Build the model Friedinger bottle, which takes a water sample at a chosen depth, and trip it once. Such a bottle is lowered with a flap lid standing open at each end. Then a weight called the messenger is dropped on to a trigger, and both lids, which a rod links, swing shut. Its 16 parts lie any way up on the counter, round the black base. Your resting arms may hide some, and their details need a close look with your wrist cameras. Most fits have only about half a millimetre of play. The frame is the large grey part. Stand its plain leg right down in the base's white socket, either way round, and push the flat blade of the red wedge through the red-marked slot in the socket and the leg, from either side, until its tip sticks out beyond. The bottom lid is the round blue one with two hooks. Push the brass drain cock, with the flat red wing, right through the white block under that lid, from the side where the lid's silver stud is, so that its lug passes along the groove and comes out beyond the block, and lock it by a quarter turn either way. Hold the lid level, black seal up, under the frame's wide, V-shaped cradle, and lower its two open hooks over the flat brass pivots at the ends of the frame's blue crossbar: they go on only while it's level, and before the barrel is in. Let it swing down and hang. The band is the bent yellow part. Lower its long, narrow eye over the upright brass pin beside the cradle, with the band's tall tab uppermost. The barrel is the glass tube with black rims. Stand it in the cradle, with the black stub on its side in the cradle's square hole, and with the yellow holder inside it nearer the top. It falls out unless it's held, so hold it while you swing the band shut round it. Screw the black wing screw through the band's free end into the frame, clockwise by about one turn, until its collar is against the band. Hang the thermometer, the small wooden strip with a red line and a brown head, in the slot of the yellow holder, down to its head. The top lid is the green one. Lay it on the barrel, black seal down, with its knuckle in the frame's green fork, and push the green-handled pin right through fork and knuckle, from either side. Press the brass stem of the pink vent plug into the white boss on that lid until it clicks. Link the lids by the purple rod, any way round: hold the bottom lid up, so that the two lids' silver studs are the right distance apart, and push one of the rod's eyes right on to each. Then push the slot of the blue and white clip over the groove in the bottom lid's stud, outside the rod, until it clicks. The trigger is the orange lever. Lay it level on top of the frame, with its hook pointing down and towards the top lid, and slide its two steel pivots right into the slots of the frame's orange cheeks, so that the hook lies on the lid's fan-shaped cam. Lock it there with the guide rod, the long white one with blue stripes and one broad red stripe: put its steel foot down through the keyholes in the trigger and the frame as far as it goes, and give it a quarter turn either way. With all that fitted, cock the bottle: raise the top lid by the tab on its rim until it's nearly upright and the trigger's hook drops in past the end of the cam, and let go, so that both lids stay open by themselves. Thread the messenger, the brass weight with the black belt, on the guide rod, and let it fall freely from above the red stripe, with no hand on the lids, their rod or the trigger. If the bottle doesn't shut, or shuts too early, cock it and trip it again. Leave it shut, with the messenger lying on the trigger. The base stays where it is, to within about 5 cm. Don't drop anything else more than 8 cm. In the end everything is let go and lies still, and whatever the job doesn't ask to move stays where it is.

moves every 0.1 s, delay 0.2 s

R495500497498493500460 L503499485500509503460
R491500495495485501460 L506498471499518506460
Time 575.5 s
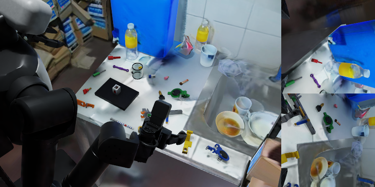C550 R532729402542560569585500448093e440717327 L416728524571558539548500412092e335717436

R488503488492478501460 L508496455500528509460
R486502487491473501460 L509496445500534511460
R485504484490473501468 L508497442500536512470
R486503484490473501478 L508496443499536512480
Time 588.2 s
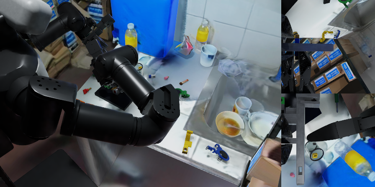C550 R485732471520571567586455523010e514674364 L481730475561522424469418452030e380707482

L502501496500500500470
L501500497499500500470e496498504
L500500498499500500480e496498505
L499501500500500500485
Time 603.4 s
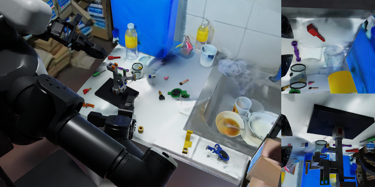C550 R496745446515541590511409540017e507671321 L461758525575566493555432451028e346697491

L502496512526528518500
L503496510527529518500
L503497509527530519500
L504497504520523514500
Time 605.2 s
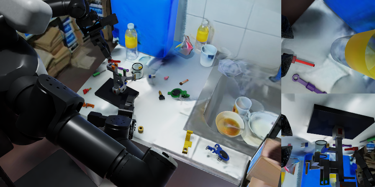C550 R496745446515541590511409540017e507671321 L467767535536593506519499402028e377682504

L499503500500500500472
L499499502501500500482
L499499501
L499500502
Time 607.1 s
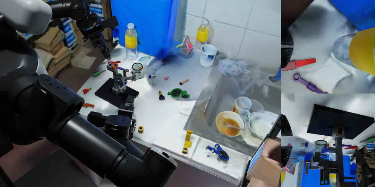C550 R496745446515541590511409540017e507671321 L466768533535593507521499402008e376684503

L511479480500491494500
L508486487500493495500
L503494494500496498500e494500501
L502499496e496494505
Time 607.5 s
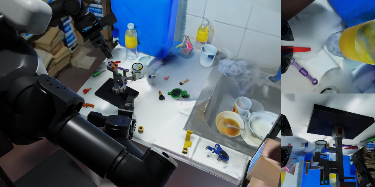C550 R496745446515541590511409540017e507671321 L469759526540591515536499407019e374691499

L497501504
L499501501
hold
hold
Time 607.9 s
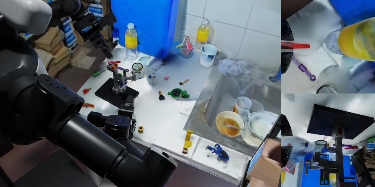C550 R496745446515541590511409540017e507671321 L469759525540591514537499407019e374690499

L507514503500501502500
L513527506500502505500
L513527502500502504500
L511520501
L505514500
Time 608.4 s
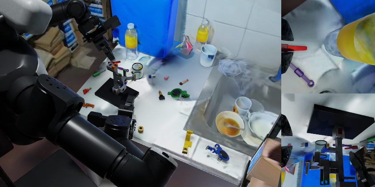C550 R496745446515541590511409540017e507671321 L473767527537592514535500406019e378690499

L503508499
L502503499499500500481
L502501499500500500481
L501501499500500500489
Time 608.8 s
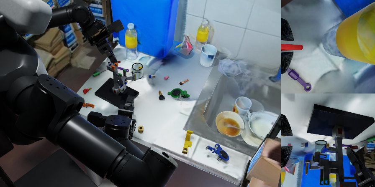C550 R496745446515541590511409540017e507671321 L474770527536592514535500406012e381689499

L501501499500500500490e500495503
L501501499500500500490e500495503
L498501502501500501490
L499501501
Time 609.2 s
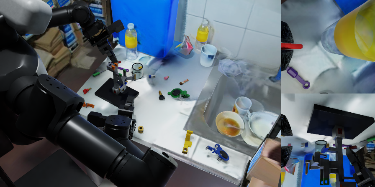C550 R496745446515541590511409540017e507671321 L475770527537592514535500406011e381689499

hold
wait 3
R498488507497493501500 L499492500
R496476514494486502500 L499483500
R503456526493480501500 L503470501
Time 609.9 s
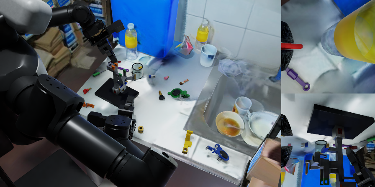C550 R493746446509545589512411544017e508668321 L474770527535593514535501406011e381688500

R501449531492476502500 L504463502500499498490
R506445539492478496510 L510461493494492488490
R503450544491479492510 L514461484489485479490
R496459549489480489508 L511466478486480475490
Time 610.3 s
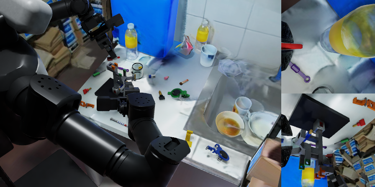C550 R490732455482556581501418557018e511661324 L475759525538592513537498407011e379688500

R497468551485481485500e517497578 L512467474484479473490e450532477
R494481546496481480500e509501564 L512467472484479473490e453533469
R495490543510481477500 L511468473485480473490
R495508530518482475500 L512467469484480473490
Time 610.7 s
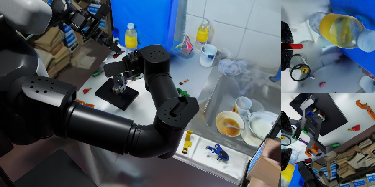C550 R488718475473574562463433564027e518660348 L483742515569572511555458428011e362701490

R493511527525481474500 L512467469483480473490
R491514515519485482500 L509475475487485479490
R492511508512490489500 L505484482491490486490e497520458
R497504505506495494500 L503490493496495493490
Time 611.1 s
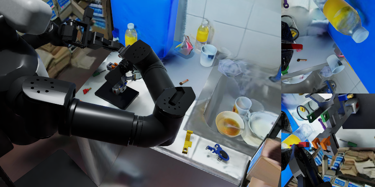C550 R487722486481562576428439532027e518662355 L488730503586547519550426455011e352713474

R496503500 L501495498498498497490
R497500501 L499497503
R498500501 L499498502
L499498502
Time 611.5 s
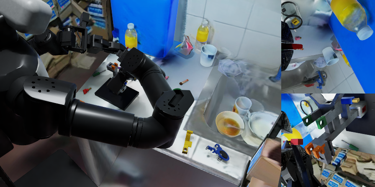C550 R486723487481559578423441526027e518664355 L489728501588543521547422460011e352717466

L499497502
L500498502
L500498502
L500498502
L500498502
L500498502
L499498502
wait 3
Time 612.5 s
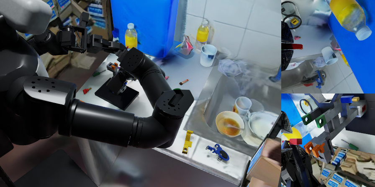C550 R486723487481559578423441525027e518664356 L489727502588542521547421460011e352717465

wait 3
R498504509
R496509518
R495512518
R496513515
R497510510
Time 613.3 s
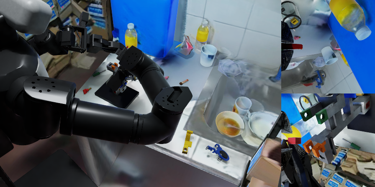C550 R485725493480559579423441525027e518665360 L489727502588542521547421460011e352717465

R498506506
R500503502499500501473
R500501501499500501473
R500499501500500500482
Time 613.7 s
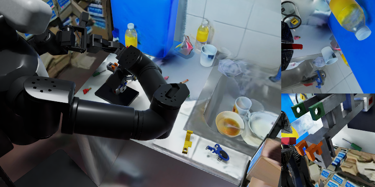C550 R484728496480559578423441525019e517667364 L489727502588542521547421460011e352717465

R501499500500500500487
R501499500500501500487
R501499500500501500487
hold
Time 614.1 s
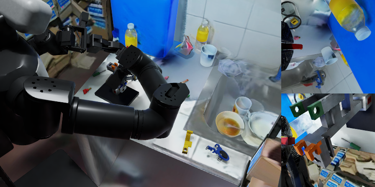C550 R484728496480559578424441525013e517667364 L489727502588542521547421460011e352717465

hold
hold
L500500499500500500514
L500500499500500500509
L500500499500500500507
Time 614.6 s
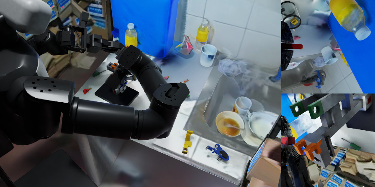C550 R484728496480559578424441526014e517667364 L489727502588542521547421460012e352717465

hold
L492497498
L484493496
L471488495
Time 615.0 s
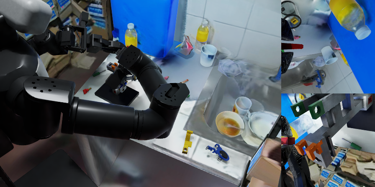C550 R484728496480559578424441526014e517667364 L488726501588542521547421460019e349716465

L464484493
L469487496
L478491498
R502495492 L482504490498503501500
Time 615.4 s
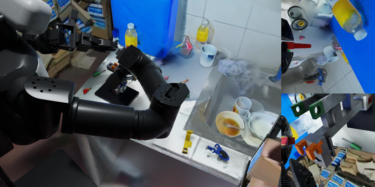C550 R484728496480559578424441526014e517666363 L476721498589542521546421460019e340714463

R505489484 L482514481495506501500
R508480477 L477526472492509502500
R509474473 L472531465490511502500
R507475465500500498490 L469535464489511502500e473487489
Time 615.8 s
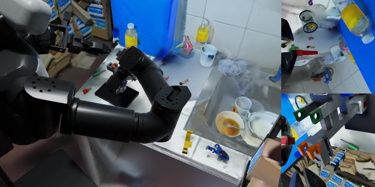C550 R485726491480560578424440526014e518665359 L470723492590543513544419462019e332711462

R505478460498501496490 L469536465489511502500e477488490
R501481454496502494490 L469535465489511502500
R498481451495502493490 L469535465489512502500
R494487449493502492490 L469535464489512502500
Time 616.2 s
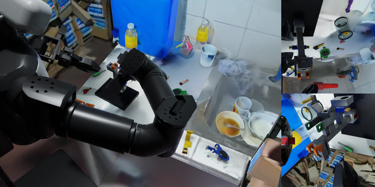C550 R487716473485564576422445530014e518658342 L457737474589543487538413468019e321706459

R494491450492503491490 L469536464489511503500
R488507455491504490490 L476528471491509503500
R483520461489504488490e496509492 L484520481494506502500
R476537472488503489490e502523515 L493509492497503501500
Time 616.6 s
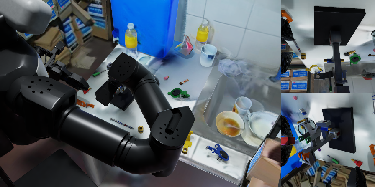C550 R486714452499574568418461541014e515656331 L446750459584542466535410476019e317702459

R473544486490503490490 L497504498
R472550497490503492490 Le501502497
R471552504490502494490 Le501503496
R476552513492502495490 L501500503
